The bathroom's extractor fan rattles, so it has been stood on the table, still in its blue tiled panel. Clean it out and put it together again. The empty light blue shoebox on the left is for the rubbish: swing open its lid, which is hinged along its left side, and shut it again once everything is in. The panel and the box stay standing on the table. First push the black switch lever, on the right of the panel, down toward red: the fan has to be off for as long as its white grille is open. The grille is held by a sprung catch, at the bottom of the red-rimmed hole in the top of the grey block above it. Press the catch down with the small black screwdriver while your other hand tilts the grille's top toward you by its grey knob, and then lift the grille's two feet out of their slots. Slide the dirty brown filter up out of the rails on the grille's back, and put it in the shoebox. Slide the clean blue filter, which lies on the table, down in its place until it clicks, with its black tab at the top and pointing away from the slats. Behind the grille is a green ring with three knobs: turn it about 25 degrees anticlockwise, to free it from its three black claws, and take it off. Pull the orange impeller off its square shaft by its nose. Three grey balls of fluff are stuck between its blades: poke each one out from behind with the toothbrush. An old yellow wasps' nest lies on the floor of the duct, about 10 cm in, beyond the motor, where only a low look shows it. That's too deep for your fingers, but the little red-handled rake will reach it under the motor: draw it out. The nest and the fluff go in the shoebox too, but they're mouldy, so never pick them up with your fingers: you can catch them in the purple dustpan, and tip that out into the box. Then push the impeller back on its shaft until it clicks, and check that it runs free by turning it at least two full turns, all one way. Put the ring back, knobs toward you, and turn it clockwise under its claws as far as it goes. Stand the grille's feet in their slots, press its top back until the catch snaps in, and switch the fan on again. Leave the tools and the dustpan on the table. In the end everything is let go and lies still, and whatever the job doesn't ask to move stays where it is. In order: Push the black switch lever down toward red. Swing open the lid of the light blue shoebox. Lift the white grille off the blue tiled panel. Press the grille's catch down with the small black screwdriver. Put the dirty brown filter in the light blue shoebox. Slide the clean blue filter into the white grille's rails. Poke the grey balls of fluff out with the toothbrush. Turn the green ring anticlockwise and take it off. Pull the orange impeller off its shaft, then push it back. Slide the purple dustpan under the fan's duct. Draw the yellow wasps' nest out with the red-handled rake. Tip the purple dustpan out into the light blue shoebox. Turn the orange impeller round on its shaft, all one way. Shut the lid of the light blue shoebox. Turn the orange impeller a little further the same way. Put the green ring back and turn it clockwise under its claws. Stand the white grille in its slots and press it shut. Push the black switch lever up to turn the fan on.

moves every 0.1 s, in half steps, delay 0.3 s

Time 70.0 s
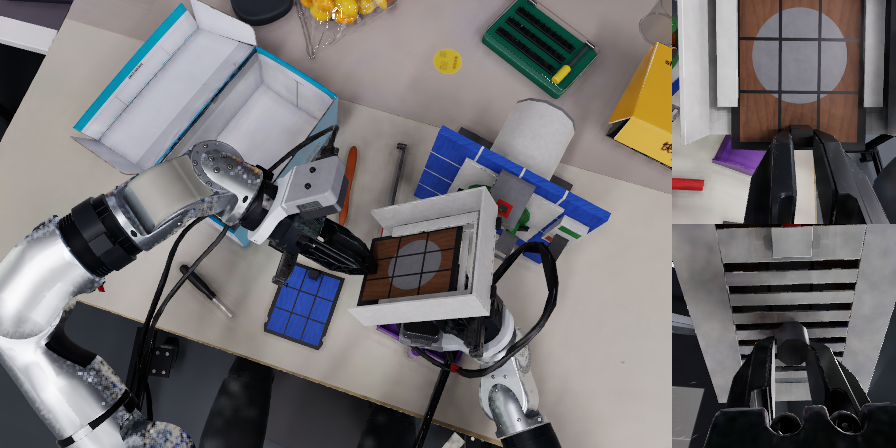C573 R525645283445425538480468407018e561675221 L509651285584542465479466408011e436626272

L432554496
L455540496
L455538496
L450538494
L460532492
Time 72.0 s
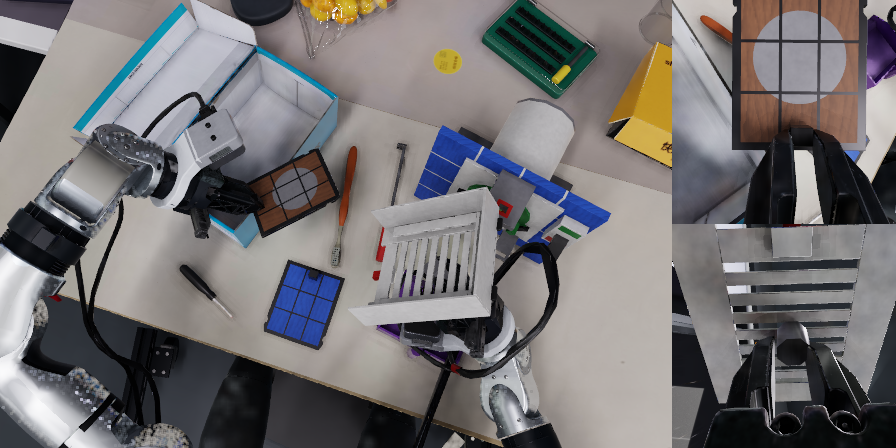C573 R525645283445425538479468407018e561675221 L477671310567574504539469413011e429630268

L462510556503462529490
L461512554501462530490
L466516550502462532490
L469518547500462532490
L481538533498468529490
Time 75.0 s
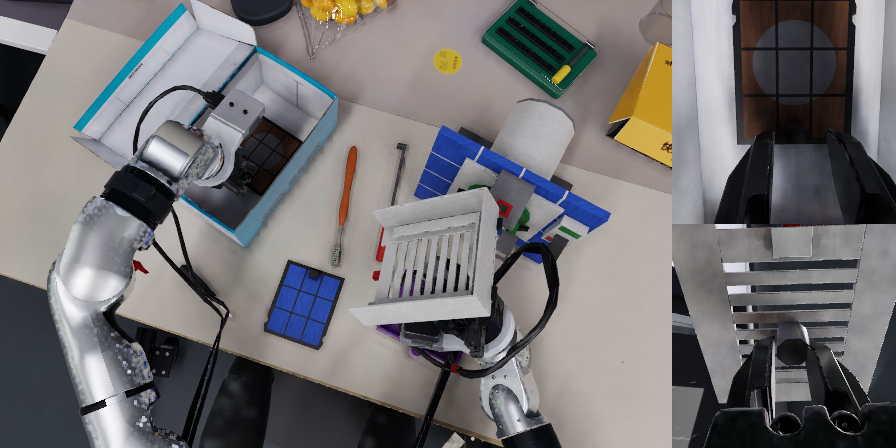C573 R525645283445425538479468407018e561675221 L467697330521594528583498444029e445639280

L496470500
L495442498
L492422495
L486424492
L486424491498502505500
L484426491498506505500
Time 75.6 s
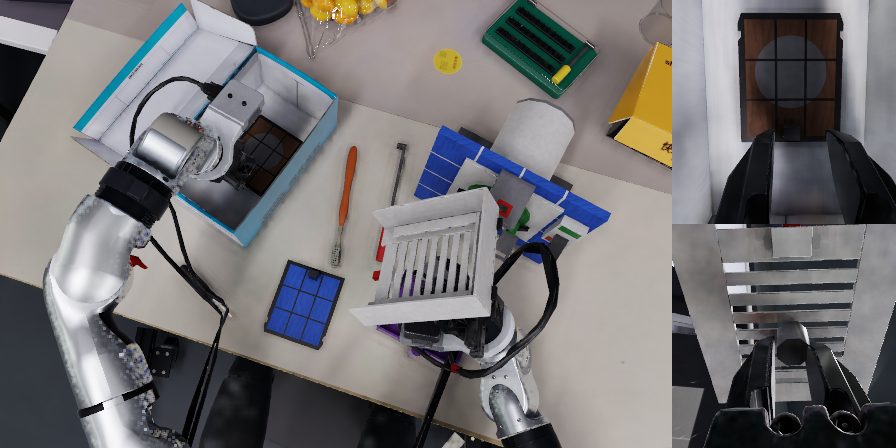C573 R525645283445425538479468407018e561675221 L468690330522593529583498444029e445635280

L490446487499520509500
L495468483502532510500
L503488480502542510500
L510494481502546510500
L512500482502546510500
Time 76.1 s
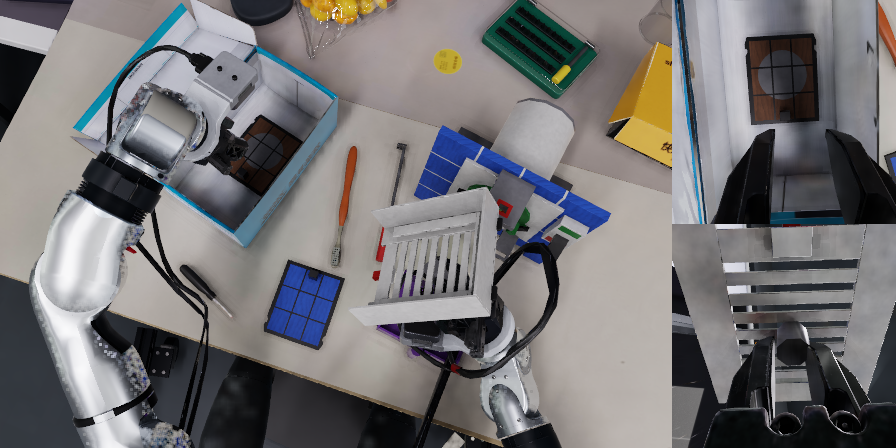C573 R525645283445425538479468407018e561675221 L468674329524593528578499437029e447627277

L512502482504546509500
L512504482504546509500
L514504482504548509500
L514504482504548509500
L512502482503548507500
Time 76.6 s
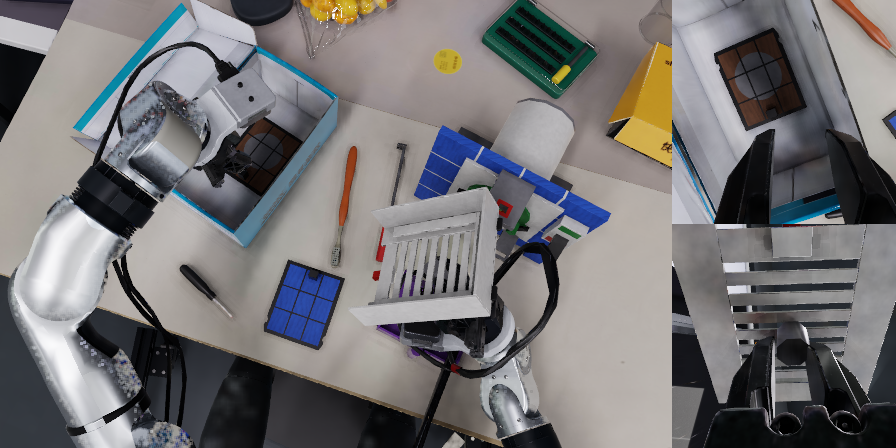C573 R525645283445425538479468407018e561675221 L471672324528594520553502415029e444625276

L514502482503548507500
L515502483505548507500
L514502482505546507500
L514502482505546507500
L514502480505546507500
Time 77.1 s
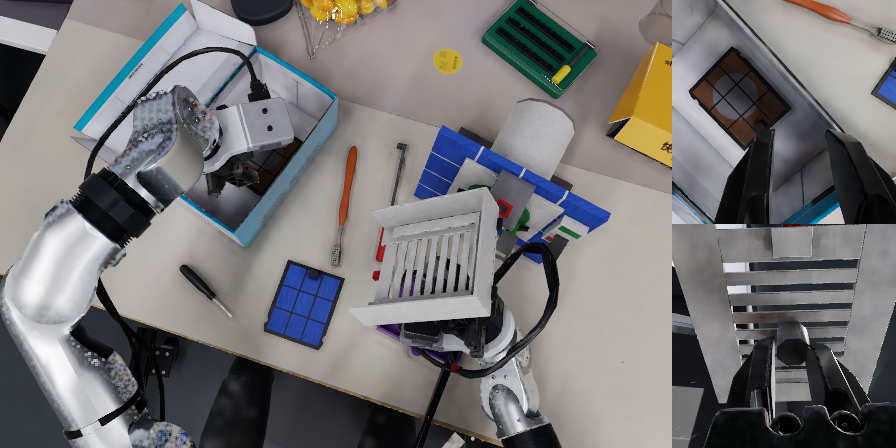C573 R525645283445425538479468407018e561675221 L475673320531595511520505402029e442625275

L514504482504548505500
L514506480502548506500
L515508479502548506500
L514508480505546507500
L514510480505548507500
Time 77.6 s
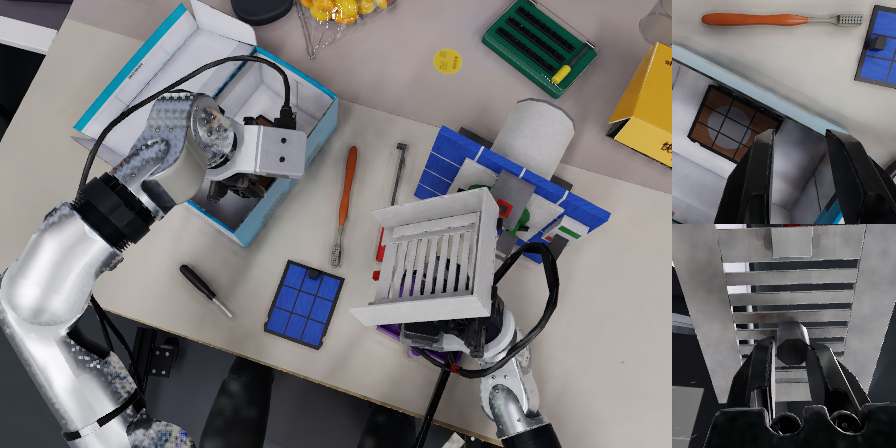C573 R525645283445425538479468407018e561675221 L479674315531595502485507401029e441625275

L515512479504548505500
L515512479504548505500
L516510481504548505500
L514512482504548505500
L514514482504546505500
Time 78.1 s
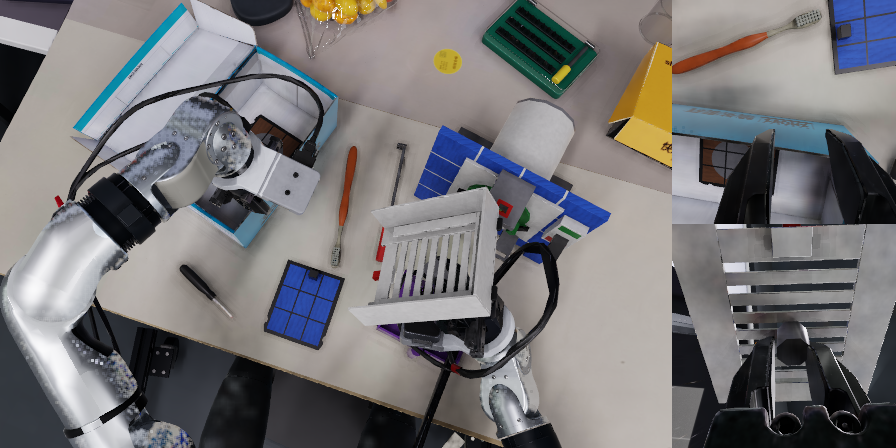C573 R525645283445425538479468407018e561675221 L482676310527596494452508413029e442626275

L512514482505546502500
L512514482503546503500
L512516482503546503500
L515514483503546503500
L513514484503546503500
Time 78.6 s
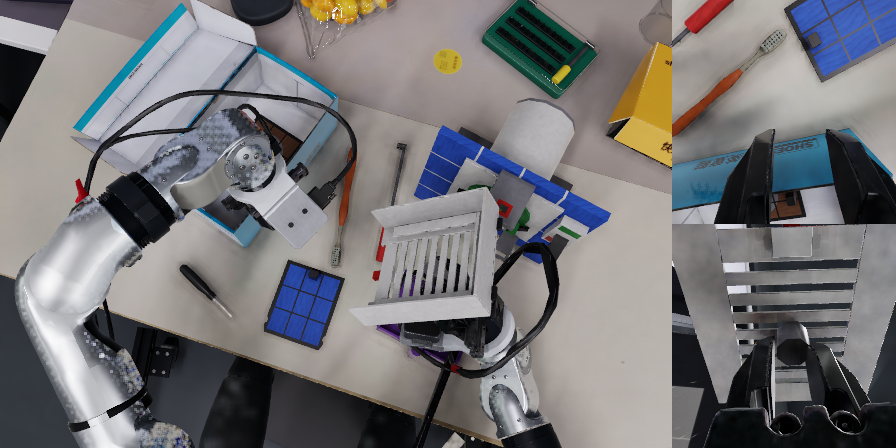C573 R525645283445425538479468407018e561675221 L485679305520597487424507435029e444628277

L513514484503546503500
L511514483503546503500
L512514482503546503500
L512514482503546503500e530496505
L511514483504546505500e532496505
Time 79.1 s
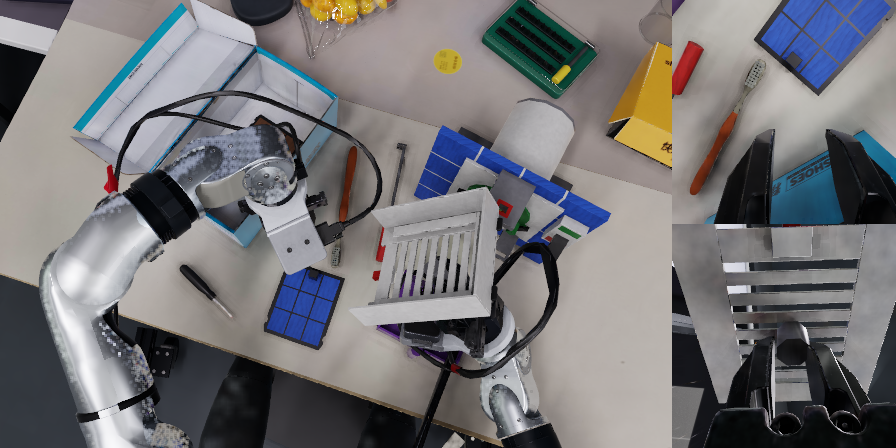C573 R525645283445425538479468407018e561675221 L488683301512598483406506466029e448630279

L506518483502546506500
L506520483500542506500
L507520484500538504500
L507514491501530504500
L504512494503522501500e522496500
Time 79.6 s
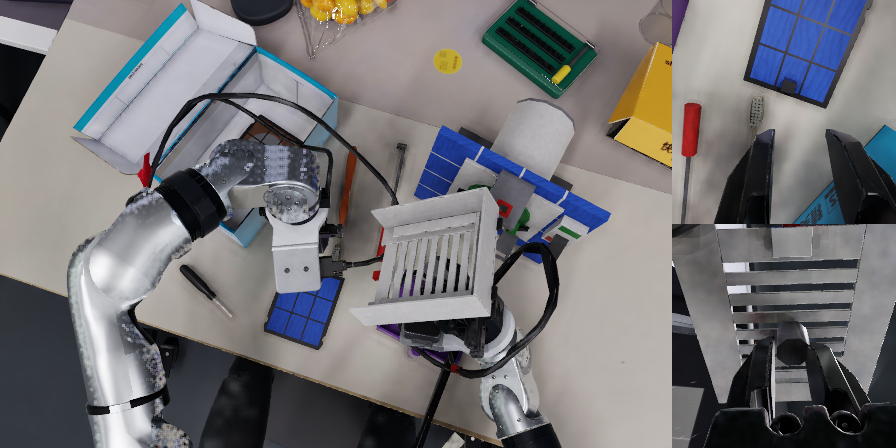C573 R525645283445425538479468407018e561675221 L491687296503598481400503501029e454631281

L503512497503518501500e519492499
L497516497501516504500
L497518497500514504500
L499516498501514504500
L499510498501510504500
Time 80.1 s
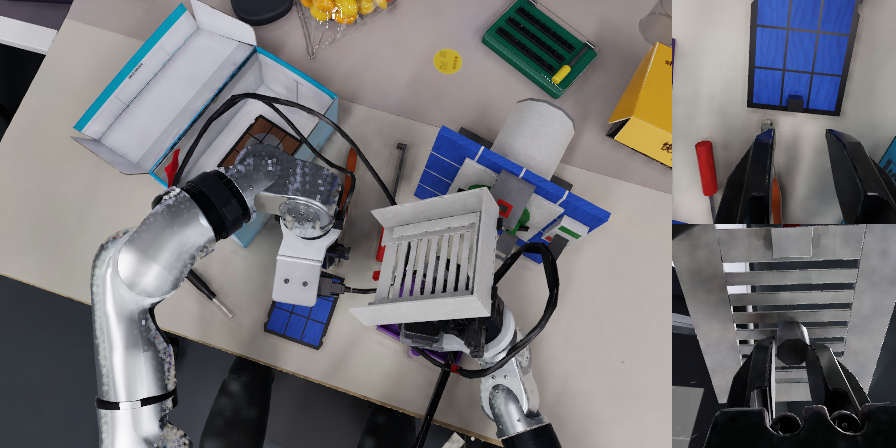C573 R525645283445425538479468407018e561675221 L492690294497598482403502522029e459632281

L498504501
hold
hold
hold
hold
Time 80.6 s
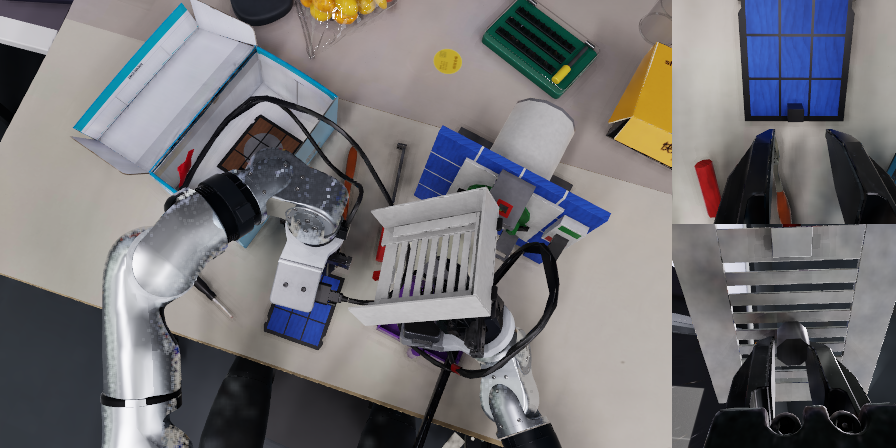C573 R525645283445425538479468407018e561675221 L492692293494598482405499530029e461633282

L501516502
L501532502
L500542500
L503542501
L503536501
L503532501
L501518502
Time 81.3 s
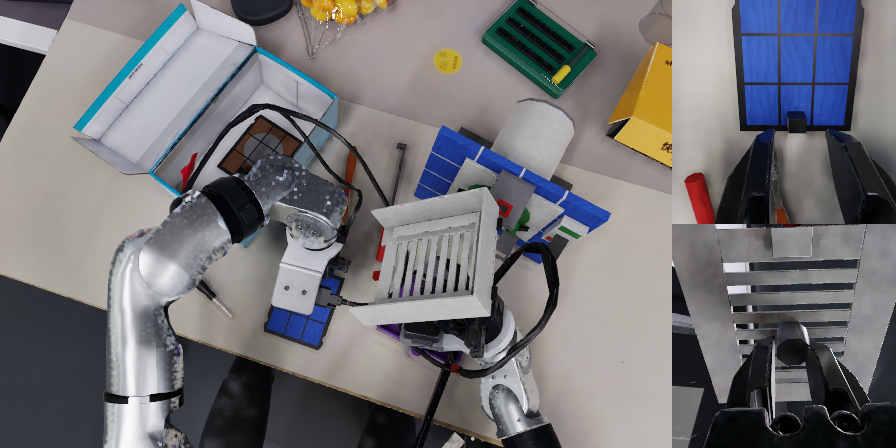C573 R525645283445425538479468407018e561675221 L492698293494598482405500530029e461635282

L501508502
L501502502500498500471
L500500500500498500471
L502500499500498500484
L502500499500498500489
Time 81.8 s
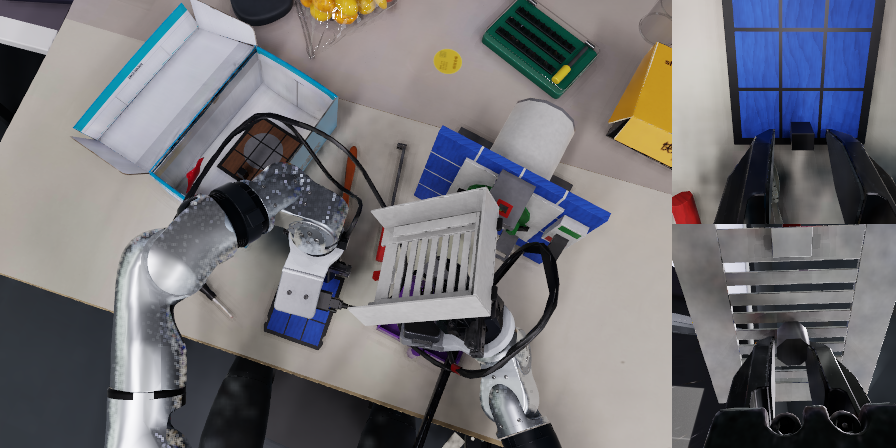C573 R525645283445425538479468407018e561675221 L493703293494598482405499530022e462638283

L502500499500500500489
L501500497499500498489
L501470497497496499490
L499440498497494499490
L497438493491480499490
L491456488485470499490
L489470487480460499490
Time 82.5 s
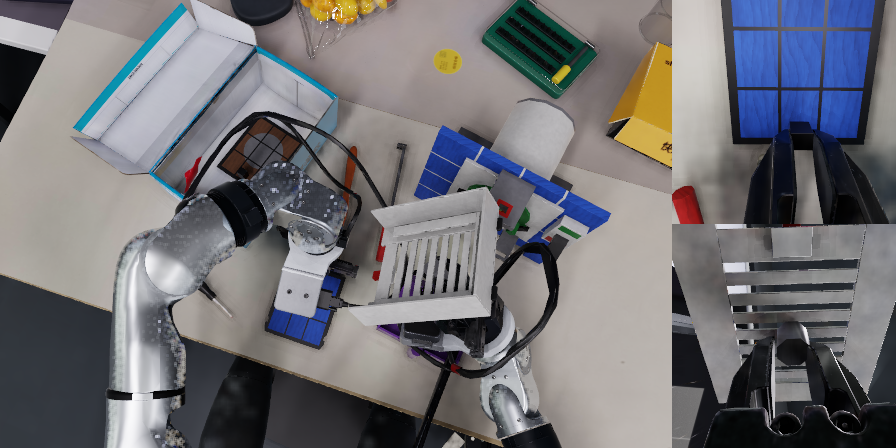C573 R525645283445425538479468407018e561675221 L493700293495598483404500529011e461637283

L490470491480458499490
L492470490480458497490
L492470490480458497490
L492470490481458496490
L492470490480458499490
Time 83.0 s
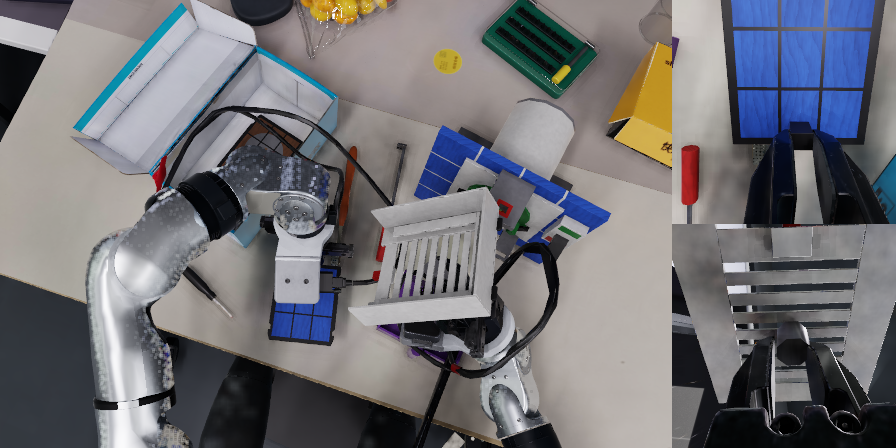C573 R525645283445425538479468407018e561675221 L491691292501596472400503505011e456632281

L492470490480458499490e480476488
L492470490480458499490e482476488
L490472491480458499490
L490474491478458498490
L494472490478458498490
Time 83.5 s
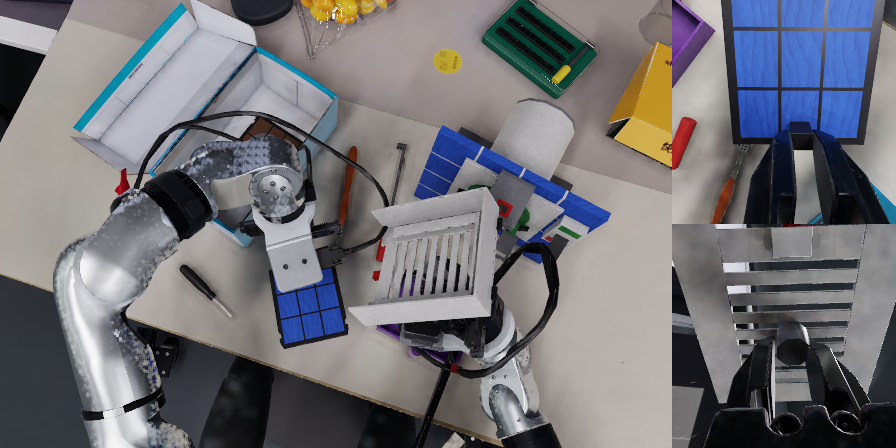C573 R525645283445425538479468407018e561675221 L489684291513592463404503474011e451629279

L495470491478458500490
L496470491478458500490
L496470491478458500490
L496470491478458500490
L496470491478460500490
